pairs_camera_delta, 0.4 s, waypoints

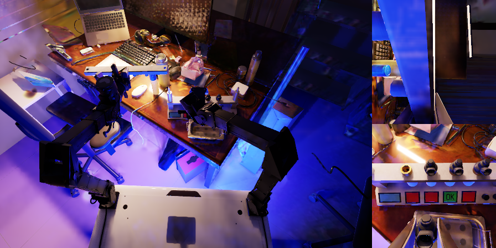R 53 -65 875, 3 -22 98, 100 1 -3, 27. L -249 -228 824, 15 -82 56, -2 -56 -83, 17. Camera 839, -1 -56 -83

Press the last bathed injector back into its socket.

R: position x=-36 y=-52 z=-2 rotation rx=+28.9 ry=-0.3 rz=-1.0 grip=-27 | L: position x=+0 y=+0 z=+0 grip=-17
